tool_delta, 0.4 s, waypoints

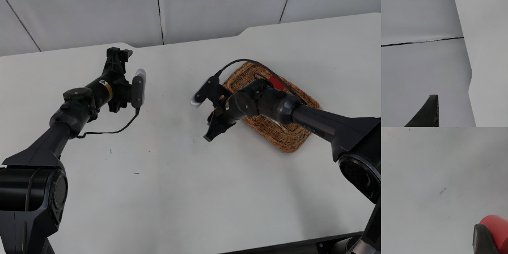R 66 806 376, -28 94 20, 59 1 81, 28. L -167 757 490, 27 59 76, -11 80 -58, 99. Camera 917, 0 92 40, 100 0 0

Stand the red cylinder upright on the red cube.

R473632417494498519494 L500500500500500500499
